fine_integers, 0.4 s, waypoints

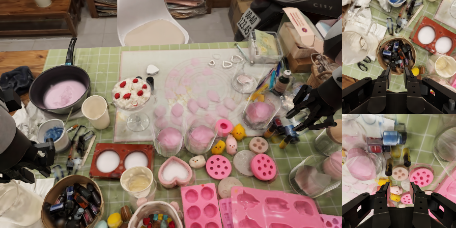R 512 -383 142, -5 40 -91, -99 -13 -1, 35. L 363 256 262, 0 0 -100, 36 -93 0, 24. Camera 186 0 721, 54 -4 -84, -7 -100 0
51181,-38283,14184,-21310,18626,4438,3503,36328,25616,26224,-30854,-5748,-40,2351

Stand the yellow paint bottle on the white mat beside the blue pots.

49909,-41673,10431,-22136,17804,4660,3481,36325,25611,26216,-30854,-5751,-42,2360
